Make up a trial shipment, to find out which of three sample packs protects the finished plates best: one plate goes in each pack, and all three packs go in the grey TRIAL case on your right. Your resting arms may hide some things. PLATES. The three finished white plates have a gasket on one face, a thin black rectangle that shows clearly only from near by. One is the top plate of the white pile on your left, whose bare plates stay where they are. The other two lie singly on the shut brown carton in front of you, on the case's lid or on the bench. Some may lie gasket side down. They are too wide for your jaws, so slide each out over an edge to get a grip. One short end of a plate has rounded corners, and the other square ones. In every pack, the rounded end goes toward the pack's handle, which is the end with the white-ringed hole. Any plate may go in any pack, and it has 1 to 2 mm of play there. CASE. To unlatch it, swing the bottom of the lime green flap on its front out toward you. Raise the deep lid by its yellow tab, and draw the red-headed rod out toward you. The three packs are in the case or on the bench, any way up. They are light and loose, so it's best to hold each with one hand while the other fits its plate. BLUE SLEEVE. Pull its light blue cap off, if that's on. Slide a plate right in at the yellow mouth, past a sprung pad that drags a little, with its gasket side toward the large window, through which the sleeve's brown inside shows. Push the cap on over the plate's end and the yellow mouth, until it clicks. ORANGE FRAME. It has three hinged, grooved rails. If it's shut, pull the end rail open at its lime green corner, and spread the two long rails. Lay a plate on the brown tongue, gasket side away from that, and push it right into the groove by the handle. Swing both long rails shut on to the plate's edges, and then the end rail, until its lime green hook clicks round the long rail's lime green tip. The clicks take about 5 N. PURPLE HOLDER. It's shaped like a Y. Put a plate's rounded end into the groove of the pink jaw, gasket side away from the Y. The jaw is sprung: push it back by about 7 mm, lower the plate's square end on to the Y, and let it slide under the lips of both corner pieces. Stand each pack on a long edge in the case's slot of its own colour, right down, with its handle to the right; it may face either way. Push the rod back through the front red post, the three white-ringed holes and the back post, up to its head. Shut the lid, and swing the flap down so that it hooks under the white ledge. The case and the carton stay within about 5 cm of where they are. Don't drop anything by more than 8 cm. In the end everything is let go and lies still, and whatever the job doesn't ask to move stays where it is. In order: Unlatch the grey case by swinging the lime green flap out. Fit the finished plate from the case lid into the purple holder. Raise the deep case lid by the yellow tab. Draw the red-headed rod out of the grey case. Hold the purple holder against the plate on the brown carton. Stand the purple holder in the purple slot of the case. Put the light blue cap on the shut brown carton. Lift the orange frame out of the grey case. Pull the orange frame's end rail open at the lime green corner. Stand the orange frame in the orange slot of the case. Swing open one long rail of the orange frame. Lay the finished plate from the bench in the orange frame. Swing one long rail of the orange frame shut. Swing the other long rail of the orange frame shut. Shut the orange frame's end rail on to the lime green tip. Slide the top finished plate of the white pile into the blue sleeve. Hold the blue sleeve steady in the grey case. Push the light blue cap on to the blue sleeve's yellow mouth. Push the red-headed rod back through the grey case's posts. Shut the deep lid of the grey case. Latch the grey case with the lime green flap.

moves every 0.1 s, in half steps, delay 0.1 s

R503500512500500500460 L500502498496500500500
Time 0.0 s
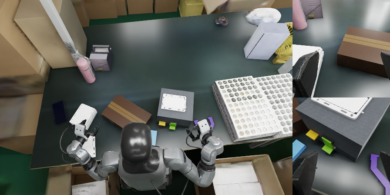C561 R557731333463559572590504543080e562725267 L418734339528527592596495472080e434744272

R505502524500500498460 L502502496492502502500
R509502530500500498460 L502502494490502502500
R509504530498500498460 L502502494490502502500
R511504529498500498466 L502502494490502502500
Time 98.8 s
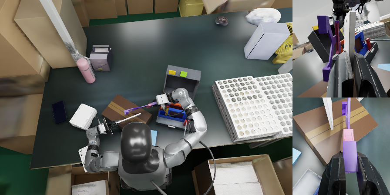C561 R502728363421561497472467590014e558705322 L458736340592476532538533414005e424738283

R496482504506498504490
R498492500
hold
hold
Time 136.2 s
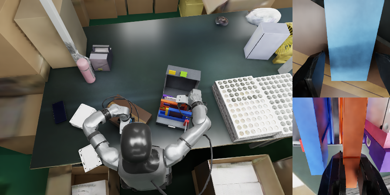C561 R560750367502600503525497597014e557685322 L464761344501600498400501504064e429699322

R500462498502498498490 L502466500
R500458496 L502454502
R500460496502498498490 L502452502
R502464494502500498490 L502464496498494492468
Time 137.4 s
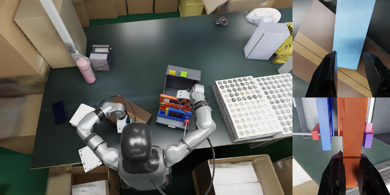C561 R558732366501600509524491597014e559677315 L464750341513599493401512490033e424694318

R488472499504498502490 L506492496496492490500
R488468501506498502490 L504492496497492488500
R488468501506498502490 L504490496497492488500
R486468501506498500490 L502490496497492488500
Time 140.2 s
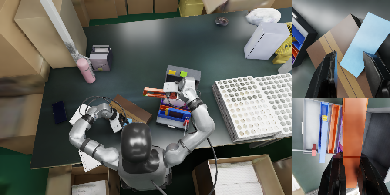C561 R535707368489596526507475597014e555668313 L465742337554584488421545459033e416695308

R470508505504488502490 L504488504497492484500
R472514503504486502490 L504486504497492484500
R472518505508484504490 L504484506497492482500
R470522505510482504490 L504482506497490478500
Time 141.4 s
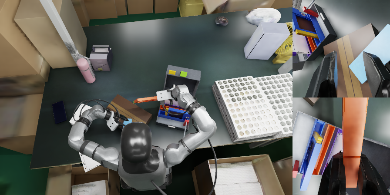C561 R523718370474590535484461591014e558672312 L466737339578562491445561444033e415699306

R482528503518480505490 L505474514499488474500
R484522501516482505490 L505480512499490478500
R488522499516482505490 L503482512497490478500
R490524500518484505490 L505482512495490476500
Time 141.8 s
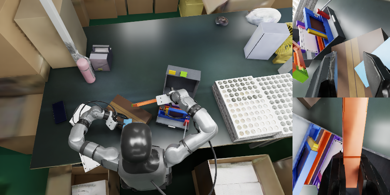C561 R520723370467586540477452585014e560674312 L467735340585552495456566439033e414701305

R490526500518484505490 L503482514495488476500
R490522500516484505490 L503484512497490478500
R492518500514484505490 L501486512495488476500
R492516498514486505490 L501486512495486474500
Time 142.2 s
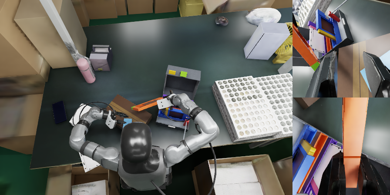C561 R519727370461581544472444578014e562677311 L468733342591541499468569435033e415703305

R492516498514488505490 L501486514495486474500
R492512498510490502490 L501488512497488480500
R494506498506494502490 L501488514497488478500
R496502500 L501490514495484478500
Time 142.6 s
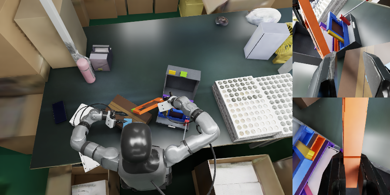C561 R519730370457577547469438572014e563678310 L468732344596528504482570431033e415706305

L501490516495484476500
L499490512497488482500
L499490512499488482500
L497490514499486482500
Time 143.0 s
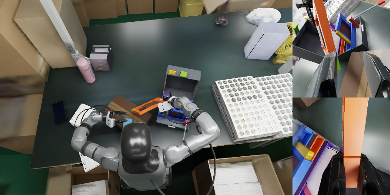C561 R519730370456576548469437572014e563678310 L469731345598518510495569428033e415709305

L499492514497484478500
L499494512497486480500
L499494512499484480500
L499494514499484482500
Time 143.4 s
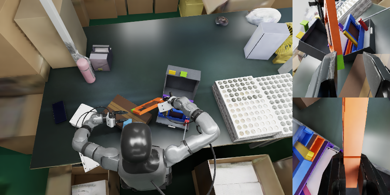C561 R519730370456576548469437572014e563679310 L469731347598507518509567426033e415711304

L499498512499484482500
L500500510499484484500e501526486
L500502510501484484500e499526484
L499498512503482484500
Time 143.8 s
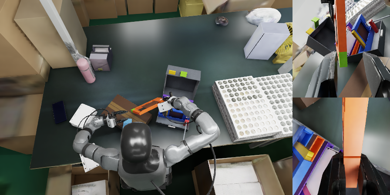C561 R518730370456576548469437571014e563679310 L469732349596497528523563426033e415714303

L502494510503486488500
L498498506500492494500
hold
hold
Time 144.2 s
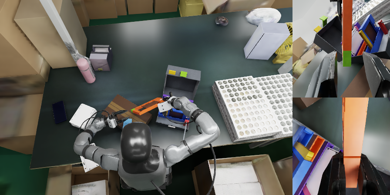C561 R518730370456576548469437571014e563679310 L469732350593491534532562428033e415717302

hold
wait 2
L516496505
L532496509
L542498512
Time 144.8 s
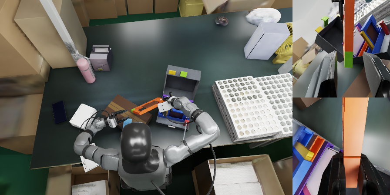C561 R518730370456576548469437571014e563679310 L470731351593490535533562429033e416717302

L532498509
L526498509
L522498507
L522498507
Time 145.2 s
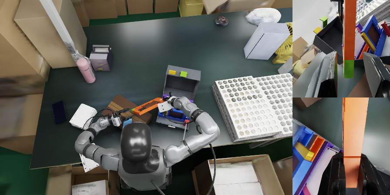C561 R518730370456576548469437571014e563679310 L475731353593491535533561428033e416717303

L520498505
L516498505
L516496505
L518496505
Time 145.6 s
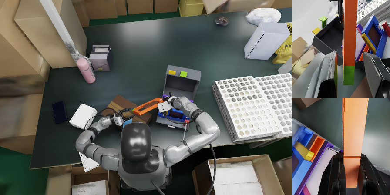C561 R518730370456576548469437571014e563679310 L478731354593491535533561428033e417718304

L516496505
L512496503502502500468
L508496502502502500468
L506496500502502500483
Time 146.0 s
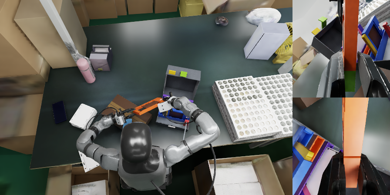C561 R518730370456576548469437571014e563679310 L480731354593491535533561428016e418718305

L504496500502502502488
L504496500502500500488
L504496500502500500488
L504498500
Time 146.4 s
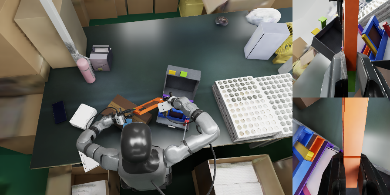C561 R519730370456576548469437571014e563679310 L480731354593491535533562428014e418718305

L504498500
L504498500
L502498500
L502498498
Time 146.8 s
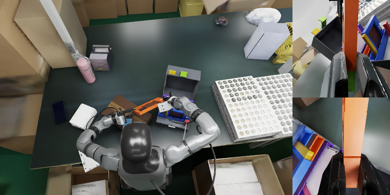C561 R519730370456576548469437571014e563679310 L480731355593491535533562429014e418718305

hold
R500500500500500500517
R500500500500500498517 L500498500
R502500500500500498513
R504500502 L494504502
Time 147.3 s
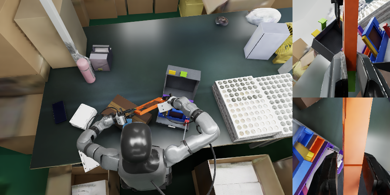C561 R518730370456576547468437571029e563679310 L481730354593490535533562429014e418718306

R508490496 L496504502
R514480491 L496502502
R517474485
R511482488
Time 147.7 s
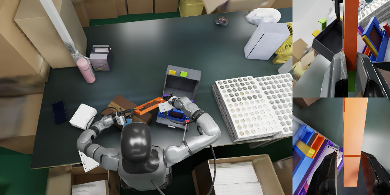C561 R520728369456576548469437572029e564678308 L480730354593490535533562429014e418718306

R507484486
R511480486
R515476485
R509484488
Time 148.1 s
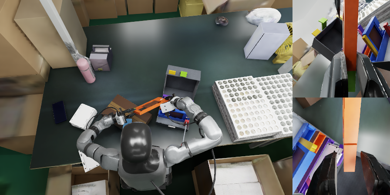C561 R522724367456576548469437572029e566678305 L480730355593490535533562429014e418718305

R509484488
R511482486
R513476483
R509484486
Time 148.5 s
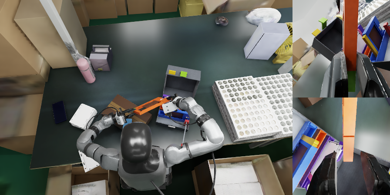C561 R524721365456576548469437572029e567679301 L480730355593490535533562429014e418718305

R514494499506496502500 L500502500494500498490
R520500509512492505500 L498502500488502493490
R524502511514492507500 L498502500486502491490
R528504509516494507500 L498502500484502489490
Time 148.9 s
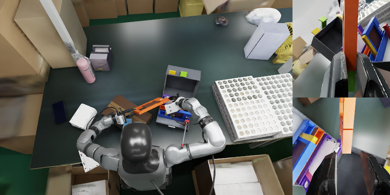C561 R527719365453573550469433568029e568680299 L480731355593490535534559427014e418718305

R528504509520494509500 L500500500483502485490
R532506509522492511500 L500500500479502485490
R524506507516494509500 L502498500485502487490
R524508503520494511500 L500498500481502485490
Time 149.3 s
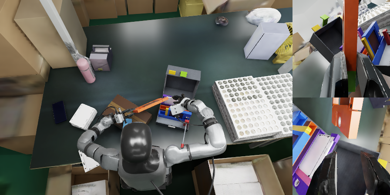C561 R531719367448564556470424558029e569681297 L479731355592487536538548421014e418719305

R526510501527496515500 L500500500475502483490
R524510499523498513500 L500500500479504485490
R520512493525500515500 L502498500475504483490
R518514491529502517500 L500498500471504479490
